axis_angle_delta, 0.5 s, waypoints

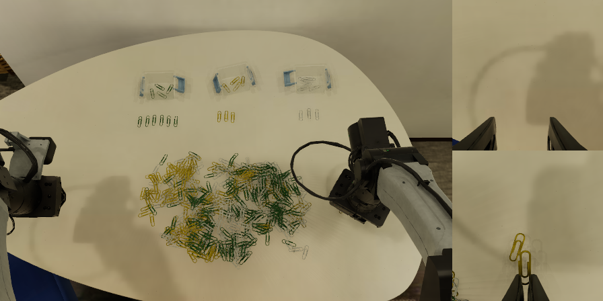R 273 -209 41, 8 1 -100, -52 -85 -5, 7. L 265 349 129, 33 -1 -94, 0 -100 0, 40. Camera 3 -5 853, 44 4 -90, 2 -100 -4

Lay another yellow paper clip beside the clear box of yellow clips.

right position: 1.2 0.4 2.2; rotation: -0.02 -0.70 0.72 3.6; gripper: 0.6
left position: 0.0 0.0 0.0; rotation: 0.09 -0.02 1.00 0.1; gripper: 4.0
